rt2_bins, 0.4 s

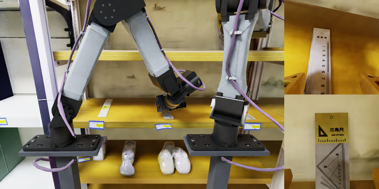R 383 -415 369, 99 -1 12, -1 -100 -1, 92. L 262 -112 42, 88 -4 -47, 6 -98 18, 61. Camera -413 2 293, 96 0 -29, 0 -100 0

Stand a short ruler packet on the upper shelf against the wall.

0 128 128 128 128 128 128 0 128 128 128 129 128 128 91
